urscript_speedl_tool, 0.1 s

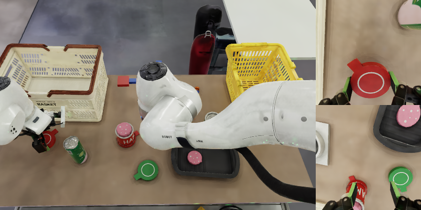R -6 758 390, -1 100 0, 30 1 -95, 70. L -418 821 394, 0 100 0, 35 0 -94, 77. Camera 864, 1 82 57, 100 -2 0

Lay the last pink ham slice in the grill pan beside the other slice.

speedl(in_tool([-0.214, -0.132, -0.069, 0.02, 0.01, 0.24]), a=5) # right
rq_move(52) # right
speedl(in_tool([0.000, 0.000, 0.000, 0.00, 0.00, 0.00]), a=5) # left
rq_move(148) # left
